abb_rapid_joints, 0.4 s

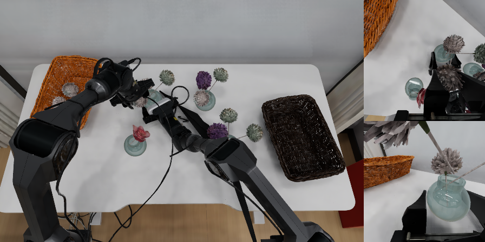R joints 39 164 -107 10 -47 -7, 507 122 34, 81 57 -15, 57 -82 0, 80. L joints -20 118 -88 3 47 -49, 446 154 142, 26 -9 -96, 45 -87 20, 41. Camera 3 5 907, 43 0 -90, 2 -100 1
T_ROB_R: MoveAbsJ [38.8,164.3,-106.7,9.6,-46.6,-7.4], vmax, fine, tool0;
T_ROB_R: g_MoveTo 79.5;
T_ROB_L: MoveAbsJ [-19.9,118.4,-88.3,2.7,46.9,-49.4], vmax, fine, tool0;
T_ROB_L: g_MoveTo 41.0;

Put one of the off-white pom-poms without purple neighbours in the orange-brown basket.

T_ROB_R: MoveAbsJ [38.8,164.3,-106.7,9.7,-46.6,-7.5], vmax, fine, tool0;
T_ROB_R: g_MoveTo 68.7;
T_ROB_L: MoveAbsJ [-19.5,117.1,-87.3,1.9,48.4,-49.1], vmax, fine, tool0;
T_ROB_L: g_MoveTo 27.9;
